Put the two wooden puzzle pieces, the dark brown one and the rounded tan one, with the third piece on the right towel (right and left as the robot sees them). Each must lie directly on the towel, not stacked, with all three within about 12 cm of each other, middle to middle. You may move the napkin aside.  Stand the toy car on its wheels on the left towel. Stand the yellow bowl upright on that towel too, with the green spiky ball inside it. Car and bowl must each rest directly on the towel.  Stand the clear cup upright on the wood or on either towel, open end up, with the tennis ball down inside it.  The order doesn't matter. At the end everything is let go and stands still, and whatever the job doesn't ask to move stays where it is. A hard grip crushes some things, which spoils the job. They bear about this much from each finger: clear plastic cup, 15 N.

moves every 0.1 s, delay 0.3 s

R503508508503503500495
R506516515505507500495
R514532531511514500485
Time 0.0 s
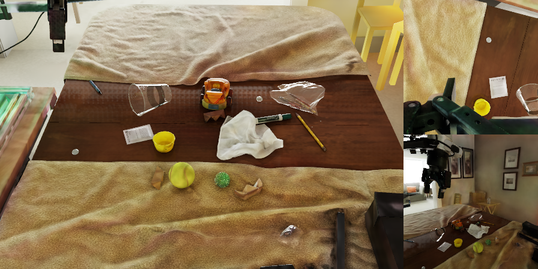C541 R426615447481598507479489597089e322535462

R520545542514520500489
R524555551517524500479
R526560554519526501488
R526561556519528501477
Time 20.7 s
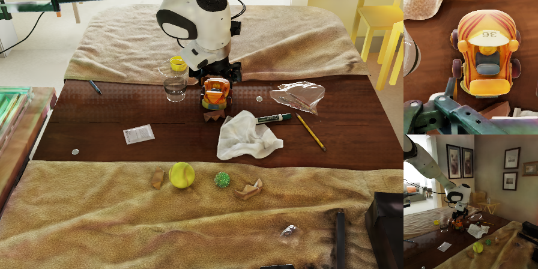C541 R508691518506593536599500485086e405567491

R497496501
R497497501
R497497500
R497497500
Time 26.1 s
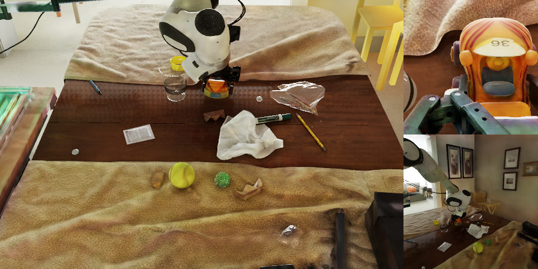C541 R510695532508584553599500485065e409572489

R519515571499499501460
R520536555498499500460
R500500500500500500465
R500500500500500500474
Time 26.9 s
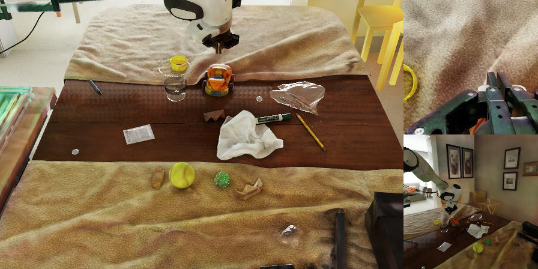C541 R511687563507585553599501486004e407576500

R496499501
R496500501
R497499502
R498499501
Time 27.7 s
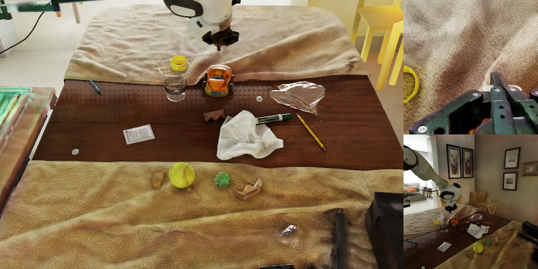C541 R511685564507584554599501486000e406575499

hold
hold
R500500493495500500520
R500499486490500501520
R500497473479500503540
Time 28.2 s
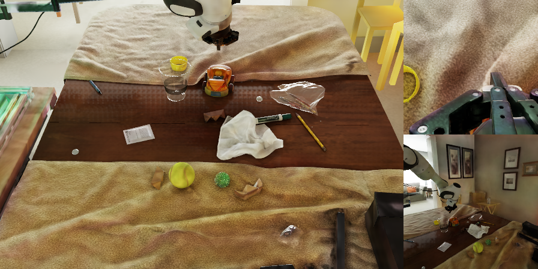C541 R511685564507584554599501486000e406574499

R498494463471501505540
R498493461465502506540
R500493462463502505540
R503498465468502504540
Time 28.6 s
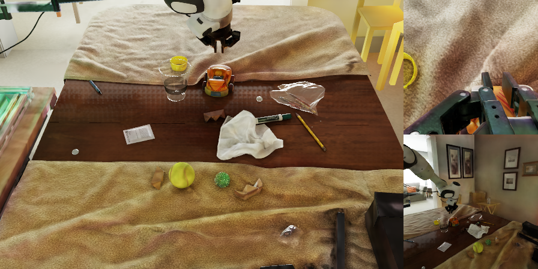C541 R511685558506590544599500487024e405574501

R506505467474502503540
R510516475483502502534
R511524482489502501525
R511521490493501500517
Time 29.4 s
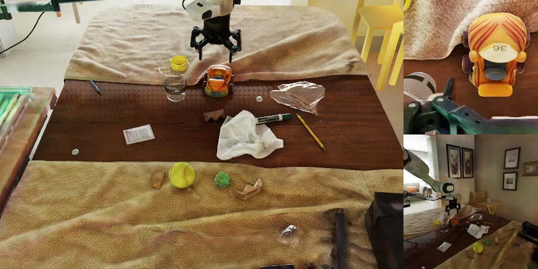C541 R508686541499600504599501486089e401575508

R511503502497501499500
R509503502
R508501503
R506498503
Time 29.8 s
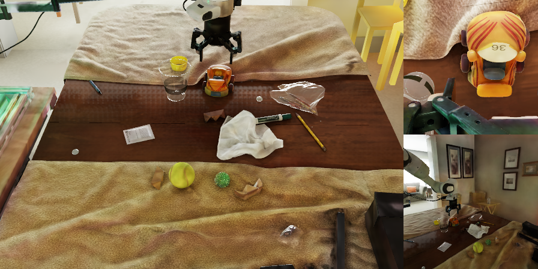C541 R508687541499600502599501486089e401577509

R504496503
R502496501
R500497500
hold
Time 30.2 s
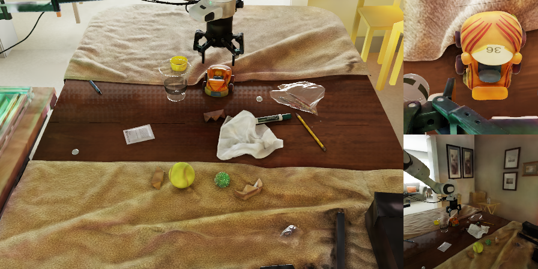C541 R510688541500600500599500485089e402579509

hold
R498500500
R498500500
R498500500
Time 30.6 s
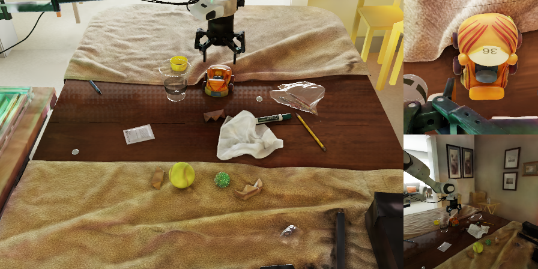C541 R511688541500600500599500485089e403580509

R498500500
R498500500
R498500500
R498500500
R496511502
R495522504
R496534504
R499542503
R504543502
R507541502501500497500
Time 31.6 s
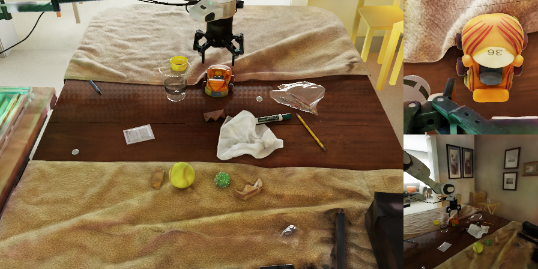C541 R509690542499600500599502485089e403580509

R508528503501500497500
R509515504502500497500
R511505506502500496500
R512501507503500496500
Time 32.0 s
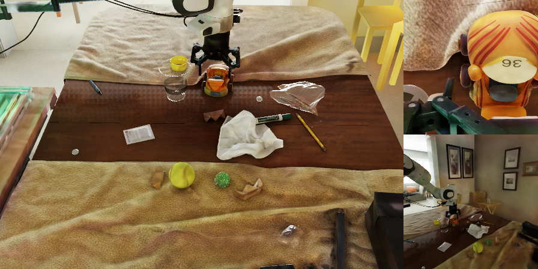C541 R507701541497600499599503486089e404585511

R511500507503500497500
R510501506502500497500
R508502505502500498500
R506503503
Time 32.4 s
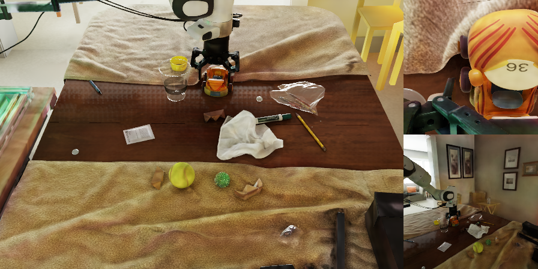C541 R507704541498600498599502486089e405586511

R504504501
R502503500
hold
hold
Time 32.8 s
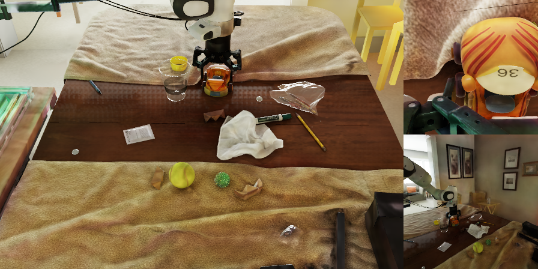C541 R509704542499600500599501485089e405587511

hold
hold
hold
hold
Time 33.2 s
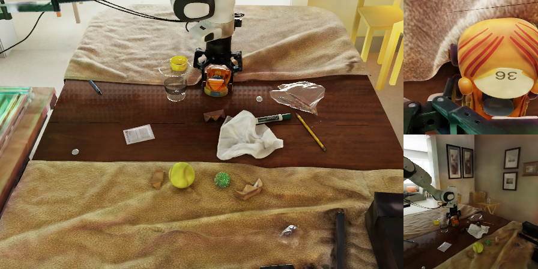C541 R510704542500600501599500486089e406588511

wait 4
R499499499500500500460
R499499499500500500460
R499499499500500500460
R499499499500500500460
R499488500500500500460
R499478501500500500460
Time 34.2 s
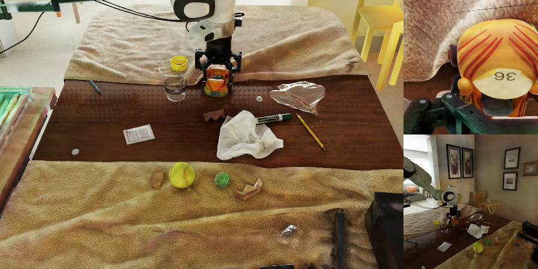C541 R510704542500600501599500486075e406588511

R500467519500493500460
R500458537499485500490
R500466557499475501490
R501479570498468501490
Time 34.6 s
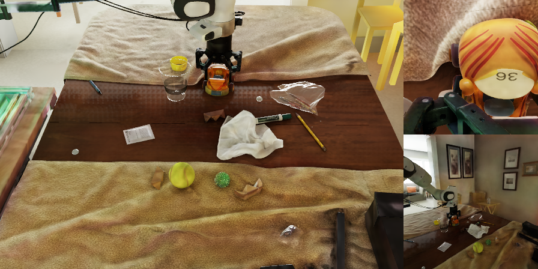C541 R511703543501600501599500486073e405588511

R503503559497474501490
R507526543496483500490
R509538520496491499490
R510541506497496499490
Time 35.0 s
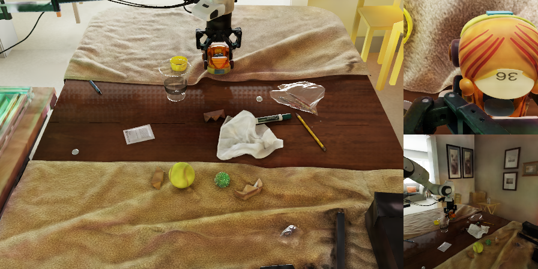C541 R510692560500600504600500510073e405589512

R509528499497498500490
R510513499
R509502500
R506501499
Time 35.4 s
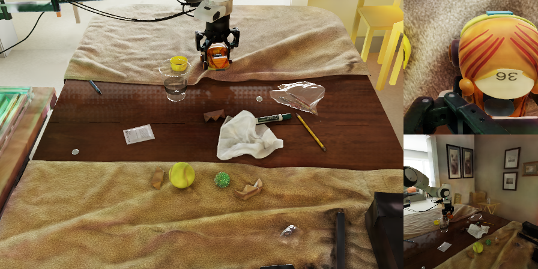C541 R509701568499600502598500519073e407600514

R502502499
R501502499
hold
hold
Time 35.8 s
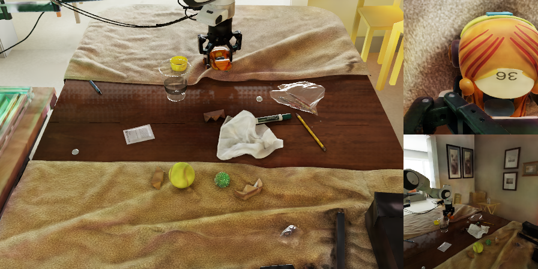C541 R512702568500600502598499520073e408603513

hold
hold
hold
hold
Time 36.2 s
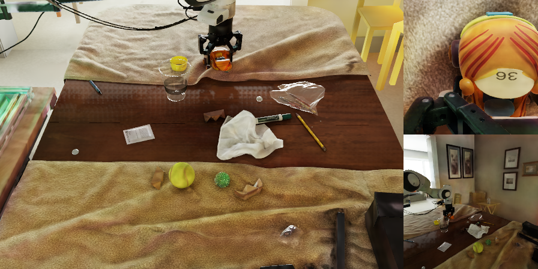C541 R512703567500600500598500521073e409605513

hold
hold
R499500500500500500516
R499499500500500500516
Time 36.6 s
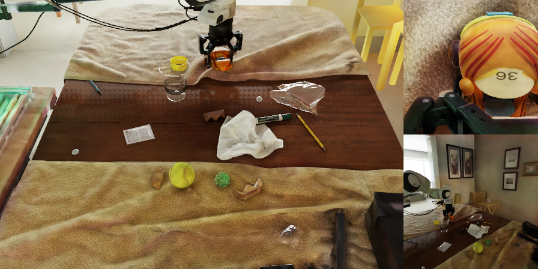C541 R512703567500600500598500520073e409606513

R499488499500500500516
R499477499500500500511
R498459486500498500500
R495443472500496500500
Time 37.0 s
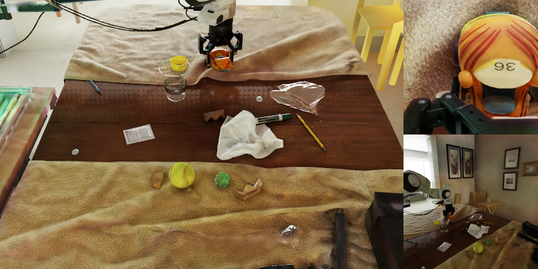C541 R512703567500600500598500520082e409606513

R490448456500480501488
R485458446500463502488
R480475437500451502479
R477489432501446502489
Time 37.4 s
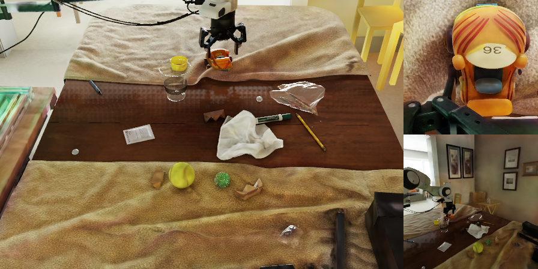C541 R514695565502600500597498523088e409600512

R474498427501443502479
R472502424502442502488
R472502424502441501484
R472500426502441500492
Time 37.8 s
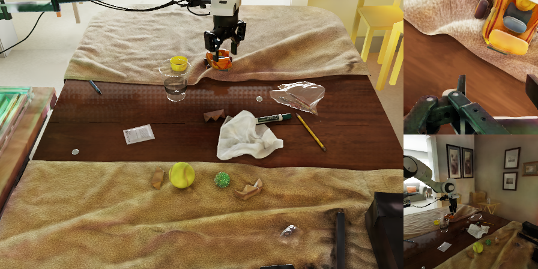C541 R515687547501600498577500563067e407585506

R473500433502441500494
R473500440502441500500
R475503448502452499500
R477506453502462499500
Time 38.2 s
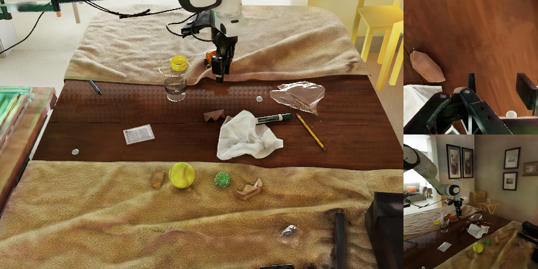C541 R513690524499600498530502595050e408575496

R480511467502476499500
R483514478501486498500
R486509490501492498500
R488504497501495498500
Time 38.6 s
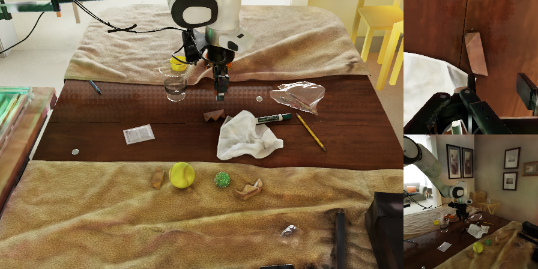C541 R510693507498600499485500599050e408570487

R491499500501496498500
R493497499501497498500
R494497498500498498500
R494496497500498498500
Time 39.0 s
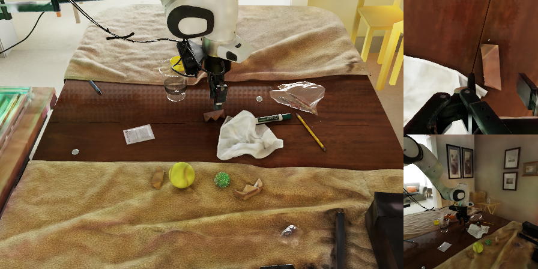C541 R507697503498600500478500598050e409569485

R492497497
R491497497
R492499498
R495500499
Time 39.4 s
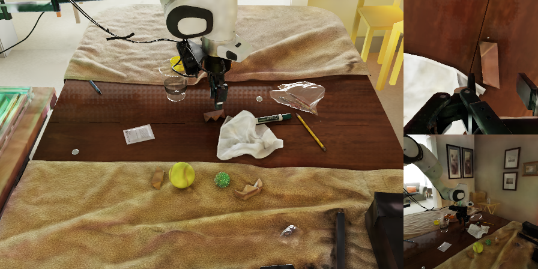C541 R508696504499600500477500597050e408569485

R498501500
hold
R502501501
R502501501
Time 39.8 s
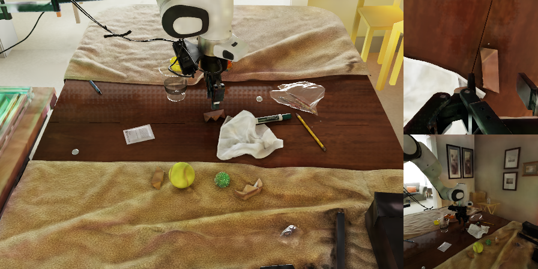C541 R506696503500600500476499597050e407567484

R502501500
R503501499
R503501499
R503501499
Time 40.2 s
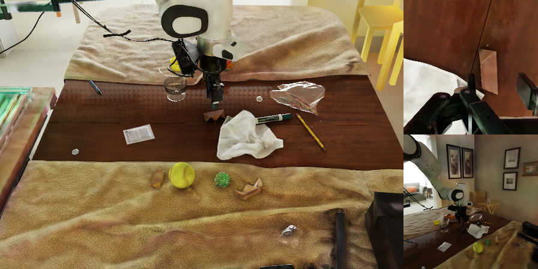C541 R505696503499600500475499597050e407566484

R503501499
R502501500
R502501501
R502501501
R502501501
R502501500
R502501500
R502501500
R501502500
R501502500
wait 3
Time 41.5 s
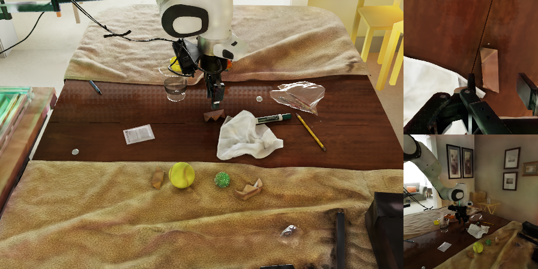C541 R506696503500600500475500597050e407567485

hold
hold
hold
R500508500500496500500
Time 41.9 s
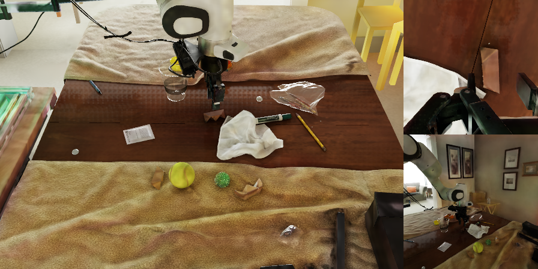C541 R506696503500600500476500597050e407567485

R500518501500492500500
R501529501500490500500
R502537502501491499500
R503536502501493499500
R504532502502495499500
R505519502502496499500
R505509502502497499500
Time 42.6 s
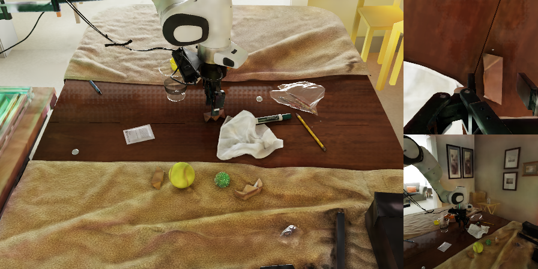C541 R505703503499600499470501595050e409570485

R505501502502498499500
R504498502502498499500
R503498502502498499500
R501499502502498500500
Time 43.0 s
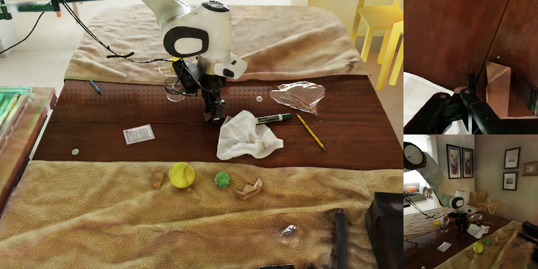C541 R505710503499600498468501595050e412575486

hold
hold
hold
hold
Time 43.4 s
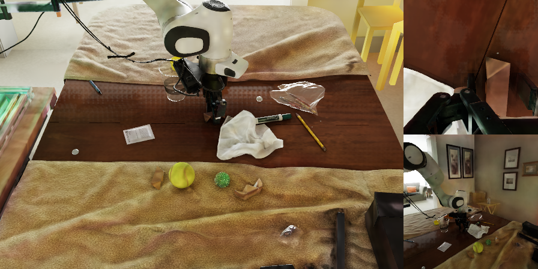C541 R506710503500600499467500595050e412575486

hold
hold
hold
hold
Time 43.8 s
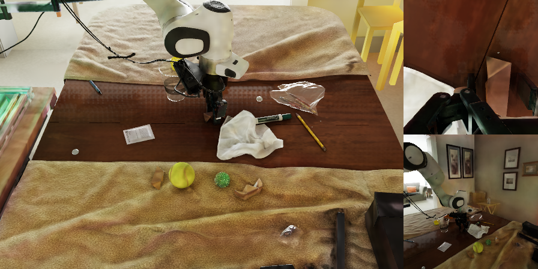C541 R506710503499600500467500594050e412575485

hold
R500499499500500499460
R500499499500500499460
R499499499500500500460
R498500499500500500462
